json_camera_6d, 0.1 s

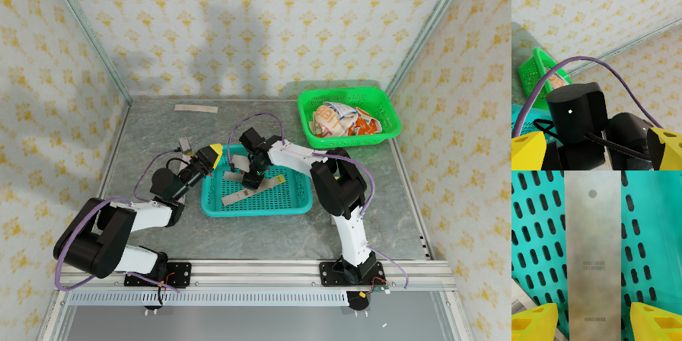R -24 30 947, -32 42 85, 23 -84 50, 50. L -112 -61 764, 70 -68 19, 14 -13 -98, 66. Camera 855, 0 -50 -87
{"right": {"position": [-0.024, 0.030, 0.947], "rotation": [-0.919, -0.353, -0.173, 0.228, -0.837, 0.497], "gripper": 0.050}, "left": {"position": [-0.112, -0.061, 0.764], "rotation": [-0.695, -0.719, -0.008, 0.145, -0.129, -0.981], "gripper": 0.066}}

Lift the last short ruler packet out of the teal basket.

{"right": {"position": [-0.023, 0.030, 0.944], "rotation": [-0.920, -0.352, -0.172, 0.228, -0.837, 0.498], "gripper": 0.029}, "left": {"position": [-0.086, -0.030, 0.758], "rotation": [-0.670, -0.742, 0.031, 0.121, -0.150, -0.981], "gripper": 0.065}}
